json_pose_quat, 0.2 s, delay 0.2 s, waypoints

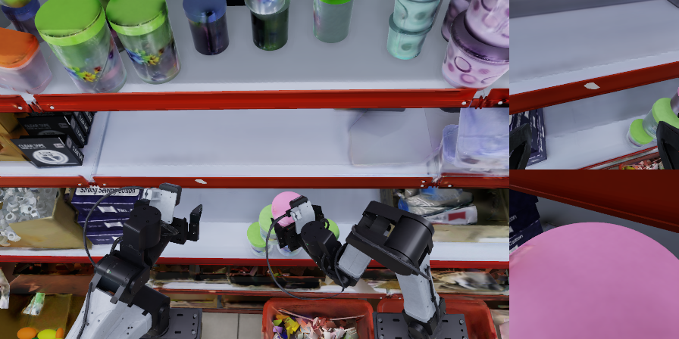R 281 -6 242, 79 50 -35, 53 -85 -1, 88. L 217 245 418, 87 -20 -46, -23 -97 -1, 98. Camera -250 -1 1339, 52 7 -85, 4 -100 -6
{"right": {"position": [0.281, -0.006, 0.242], "rotation": [0.160, -0.791, -0.223, -0.547], "gripper": 0.088}, "left": {"position": [0.217, 0.245, 0.418], "rotation": [0.055, 0.848, -0.100, 0.517], "gripper": 0.098}}

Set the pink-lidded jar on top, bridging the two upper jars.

{"right": {"position": [0.282, -0.012, 0.236], "rotation": [0.149, -0.793, -0.227, -0.545], "gripper": 0.081}, "left": {"position": [0.218, 0.242, 0.407], "rotation": [0.061, 0.853, -0.106, 0.507]}}
